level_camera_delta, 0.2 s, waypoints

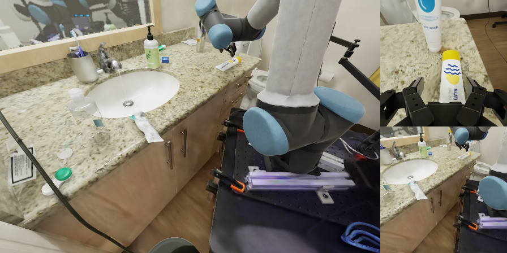R 204 285 834, 52 72 46, 66 1 -75, 66. Camera 358, 3 71 70, 100 -4 0

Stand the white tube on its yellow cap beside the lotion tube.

R519501501500502497501
